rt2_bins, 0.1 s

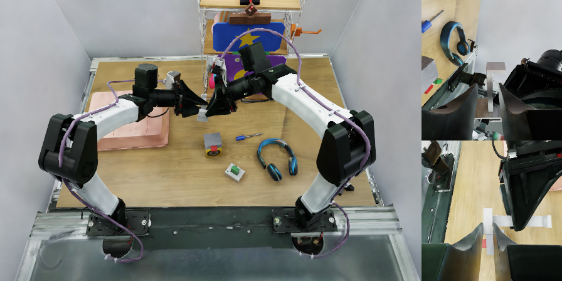R 285 -3 240, -11 92 -37, 98 3 -21, 12. L 328 17 210, 19 -94 -29, 23 -24 94, 27. Camera -167 -19 861, 49 2 -87, -1 -100 -2

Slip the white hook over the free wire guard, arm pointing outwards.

0 128 128 128 128 128 128 255 128 127 128 128 127 128 171
